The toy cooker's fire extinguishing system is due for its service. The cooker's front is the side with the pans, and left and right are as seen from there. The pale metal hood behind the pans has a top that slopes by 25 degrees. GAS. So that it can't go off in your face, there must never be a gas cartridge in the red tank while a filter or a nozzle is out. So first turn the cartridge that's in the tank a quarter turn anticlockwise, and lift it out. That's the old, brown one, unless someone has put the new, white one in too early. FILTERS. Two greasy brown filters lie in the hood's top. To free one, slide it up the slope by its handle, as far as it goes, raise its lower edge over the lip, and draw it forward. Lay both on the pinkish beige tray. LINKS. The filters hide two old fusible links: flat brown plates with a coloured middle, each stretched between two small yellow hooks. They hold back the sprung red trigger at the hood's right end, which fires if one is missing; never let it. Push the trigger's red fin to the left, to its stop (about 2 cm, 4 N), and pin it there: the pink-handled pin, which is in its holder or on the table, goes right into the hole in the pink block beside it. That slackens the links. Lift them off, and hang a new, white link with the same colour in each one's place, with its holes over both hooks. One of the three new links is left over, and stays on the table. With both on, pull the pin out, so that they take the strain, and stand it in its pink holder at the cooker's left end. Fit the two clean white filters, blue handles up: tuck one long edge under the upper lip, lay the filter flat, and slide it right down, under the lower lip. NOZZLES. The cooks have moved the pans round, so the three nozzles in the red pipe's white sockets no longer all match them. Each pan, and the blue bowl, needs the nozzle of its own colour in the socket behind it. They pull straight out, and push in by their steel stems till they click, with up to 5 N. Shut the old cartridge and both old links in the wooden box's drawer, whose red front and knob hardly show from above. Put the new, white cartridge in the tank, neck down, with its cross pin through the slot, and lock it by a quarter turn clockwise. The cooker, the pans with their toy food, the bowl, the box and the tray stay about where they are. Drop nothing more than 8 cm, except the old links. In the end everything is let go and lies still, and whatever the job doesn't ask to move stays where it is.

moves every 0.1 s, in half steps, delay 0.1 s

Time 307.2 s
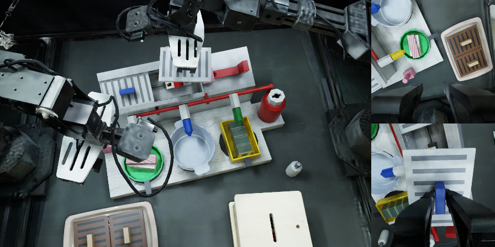C565 R494645352486598511499489599012 L456641299502600498522502598029

R484520478502486504490
R488520486502488504490
R490520487502488504490
R490514487502490504490
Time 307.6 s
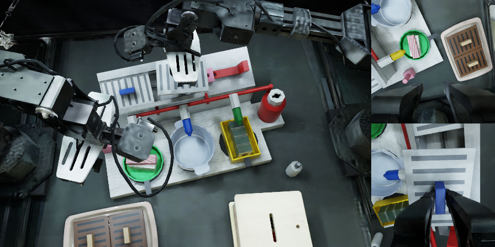C565 R493650350486598510491489599012 L456641299502600498522502598029

R490508487502492504490
R491506488500492503490
R490508490500492503490
R490508490501494506490
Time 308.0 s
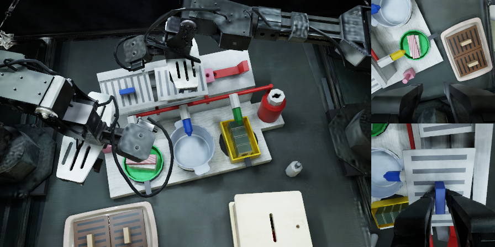C565 R492653348486599509485489598012 L456641299502600498522502598029

R490504490501494506490
R490498490501496506490
R494492491
R495490494
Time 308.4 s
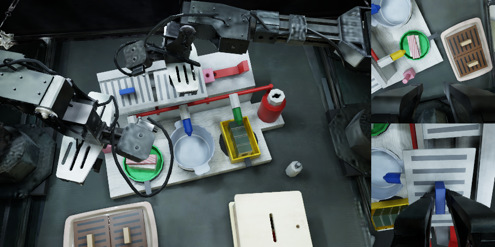C565 R492655348485599509483489598012 L456641299502600498522502598029

R495488494
R494486495
R494486495
R492486494
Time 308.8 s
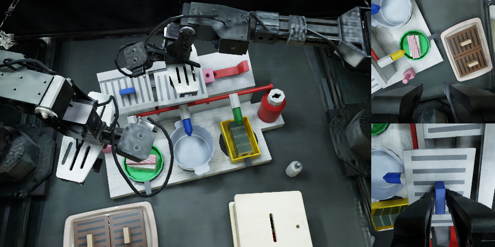C565 R492656348485599509483489598012 L456641299502600498522502598029

R494486495
R492486494
R495486494
R492484494
R492486494
R492484494
R494486495
R492486494
R494484495
R495488496
R495488496
R496488499
R496486499
R496486499
R497488498
R496488499
R495486496
R495492496502498504490
R495500496502496504490
R495504496500494503490
R496506495500492503490
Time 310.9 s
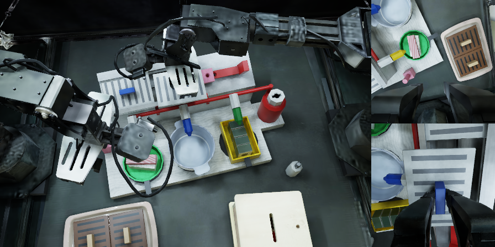C565 R491657347485598509481489597012 L456641299502600498522502598029

R495504496500494503490
R495498496
R497496498
R498496499
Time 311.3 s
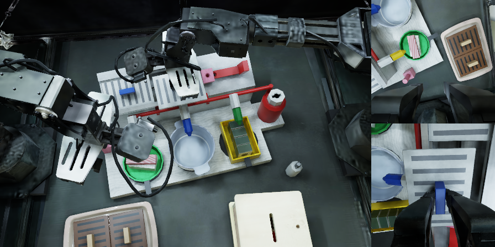C565 R491658347484598508478489597012 L456641299502600498522502598029

R497494498
R497492498
R497492498
R497492498
R497494498
R497492498
R497494498
R497494498
R497492498
R497494498
R497494498
R498494499
R498494499
R498494499
R495496496502500504490
R492500497
R492498497
R496498499
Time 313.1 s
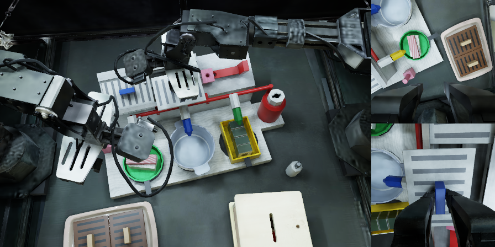C565 R490658346483598508477488597012 L456641299502600498522502598029

R497496500
hold
R497496500
R498496499
R499496502
R498496499
R499496502
hold
R498496499
hold
R497496500
R497496500
R498496499
hold
R496498509
R494498518
R492496527500500503490
R489494534
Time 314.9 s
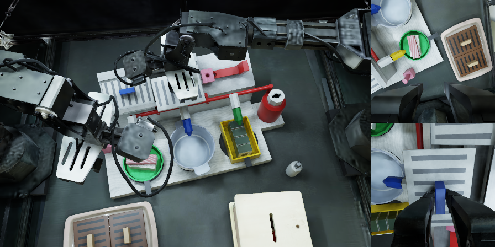C565 R490659348484598508476488596012 L456641299502600498522502598029

R488490536
R486490535
R489488537505504506490
R491486541510506507490
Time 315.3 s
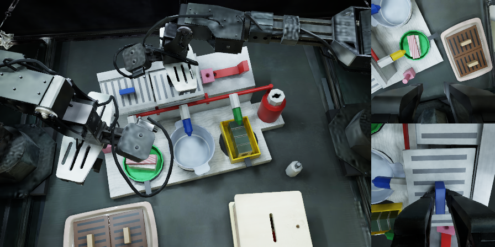C565 R489659352483598509477488596012 L456641299502600498522502598029

R492486544512506507490
R493484555517506508490
R495488556521506509490
R497492553524508511490
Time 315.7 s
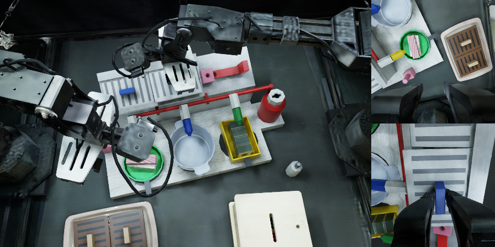C565 R488658354480597515477481595012 L456641299502600498522502598029

R501500541524508508490
R503500535525506507490
R503502535525506507490
R504502538525506507490
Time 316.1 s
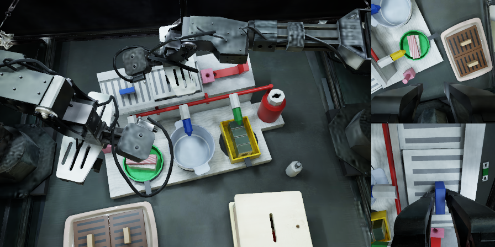C565 R488659355477594527478468592012 L456641299502600498522502598029

R505500536518506506490
R503498535510506503490
R502500514504504501490
R502502497503500500490
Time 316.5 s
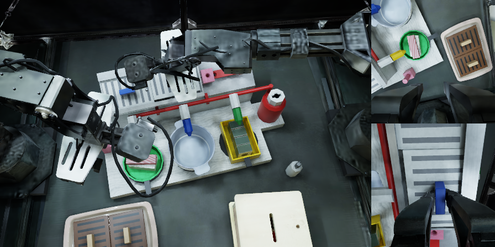C565 R488660355476591532478462590012 L456641299502600498522502598029

R501508478503498500490
R500512460500496497490
R501516473501498498490
R499522484504498501490
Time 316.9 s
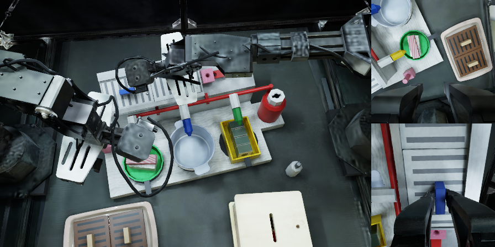C565 R488661354476591534478460589012 L456641299502600498522502598029

R503524490504500501490
R504532495504502501490
R504530495
R501526496
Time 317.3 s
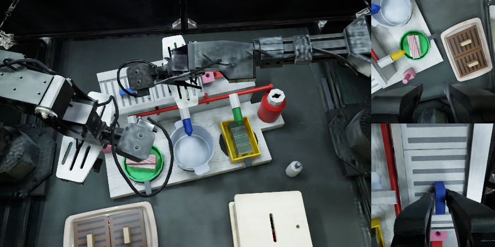C565 R488661354473589537479457588012 L456641299502600498522502598029

R501526486499498494490
R500524470498496493490
R498526456498494493490
R497522448496492495490
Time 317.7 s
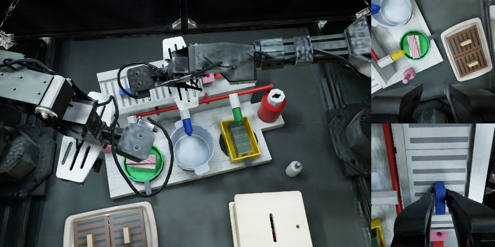C565 R488661353474589537479457588012 L456641299502600498522502598029

R496522449496492495490
R496522449496492495490
R496520449496492495490
R497518460496494495490
R498514466498496496490
R499512472
R498508476498498496490
R499506482
R500504487498500499490
R500502493
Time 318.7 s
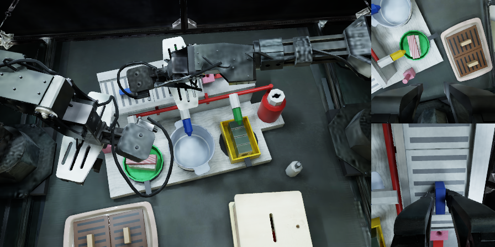C565 R488661353474589537479457588012 L456641299502600498522502598029

R500500493
R500500493
R499498494
R500500493
R500500493
R500500493
R500500493
R500502493
R499502494
R500500493
R500500493
R500502493
R499500494
R500500493
R499500494
R500500493
R500502493
R500500493
R500500493500500500518
R500502493500500500518
R499500494500500500514
R498496503
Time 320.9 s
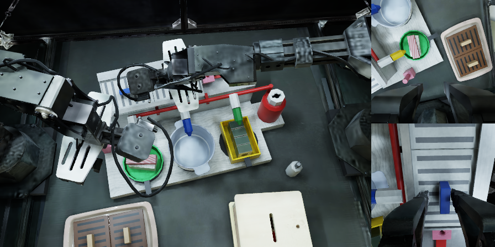C565 R488662351475590536478458588028 L456641299502600498522502598029

R498498509
R500498507
R498496509
R498496509
R498498509
R499482502
R502468497
R500454490
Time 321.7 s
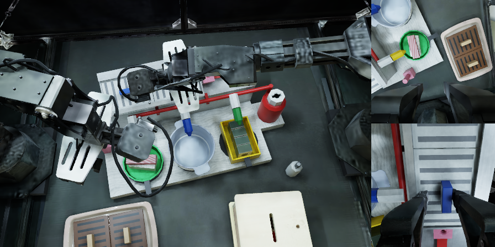C565 R489662351477590536478459588029 L456641299502600498522502598029

R498442483
R508426496502498507500
R521416509502498507500
R533420535501500508500
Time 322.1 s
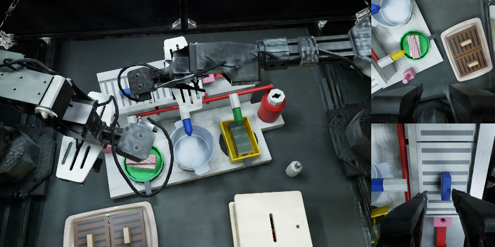C565 R492655349478591536476459588029 L456641299502600498522502598029

R541432559503502510500
R550448576502506507500
R536466562502506504500
R538472559
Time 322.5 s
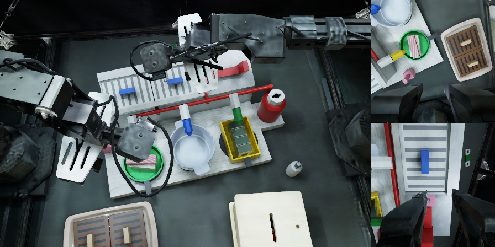C565 R499646357475590536478459588029 L456641299502600498522502598029

R542474564
R549470575504502505500
R537476561504504505500
R538478562502504504500 L510502507503504500500
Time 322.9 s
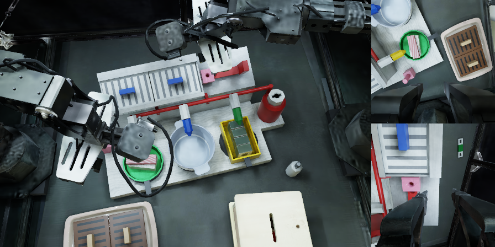C565 R506643366475590536478459588029 L456641299502600498522502598029

R542480564 L522504511502510497500
R550478576503504502500 L531506519502514497500
R537484561505506504500 L526504515502510497500
R531486551505504504500 L541510526505516496500
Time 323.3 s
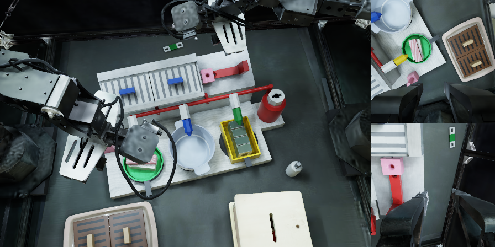C565 R513641376475590536478459588029 L459642301503600499529500596029

R529488547 L559514535508526493500
R526488545 L556512532506520495500
R518490536502506501500 L559512535506520492509
R510494520 L567514538507526490509
